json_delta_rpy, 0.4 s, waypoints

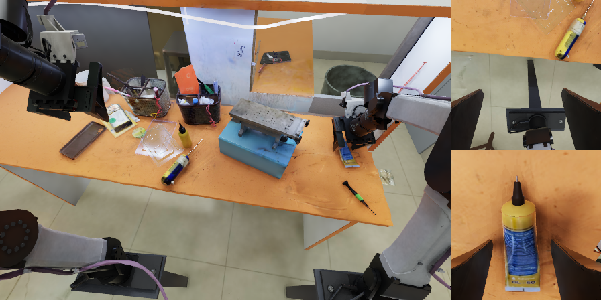R 425 -349 17, 34 7 -94, 15 -99 -2, 65. L 276 355 302, 47 0 -88, 0 -100 0, 87. Camera -21 8 624, 56 8 -83, 8 -100 -4

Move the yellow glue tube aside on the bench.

{"right": {"position": {"x": 7.2, "y": 1.5, "z": -4.8}, "rotation": {"roll": -0.5, "pitch": -0.1, "yaw": 1.0}, "grip": 0.67}, "left": {"position": {"x": 0.1, "y": 0.0, "z": 0.1}}}
